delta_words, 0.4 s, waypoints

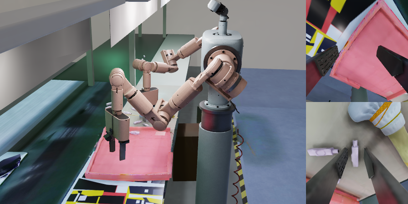R -36 844 2015, 0 100 0, 80 0 60, 33. L -154 740 1386, -3 100 -1, -55 -1 84, 82. Camera 860, 0 34 94, 100 0 0

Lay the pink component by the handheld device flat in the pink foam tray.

R down 2 close 28 L left 1 up 1 near 2 tipaway 0
